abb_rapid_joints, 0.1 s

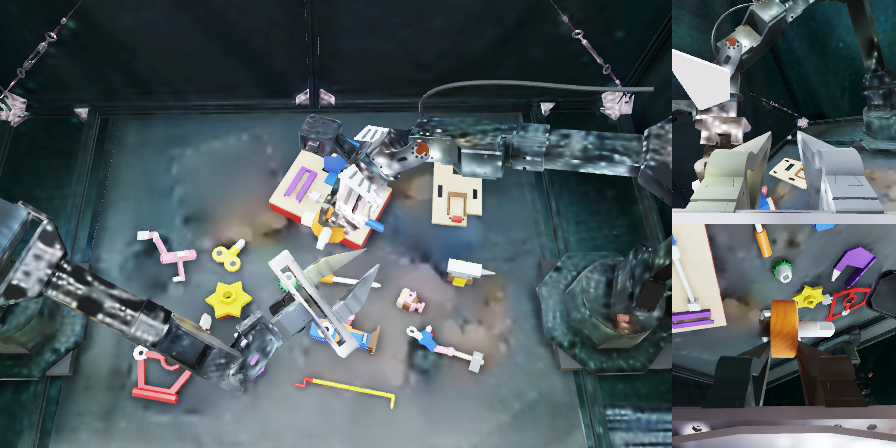R joints -19 0 16 21 41 -5, 93 -18 191, -6 59 -81, -90 32 30, 21. L joints -21 22 17 -68 -70 -109, -7 -66 248, 63 -77 7, -69 -60 -40, 23. Camera -313 -21 961, 45 -1 -89, -1 -100 1
T_ROB_R: MoveAbsJ [-18.8,0.3,16.1,21.3,41.1,-4.8], vmax, fine, tool0;
T_ROB_R: g_MoveTo 21.2;
T_ROB_L: MoveAbsJ [-20.7,21.6,16.5,-67.7,-70.4,-108.9], vmax, fine, tool0;
T_ROB_L: g_MoveTo 23.1;

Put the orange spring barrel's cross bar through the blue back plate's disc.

T_ROB_R: g_MoveTo 0.0;
T_ROB_L: MoveAbsJ [-22.3,27.1,14.5,-73.0,-79.9,-117.2], vmax, fine, tool0;
T_ROB_L: g_MoveTo 24.0;
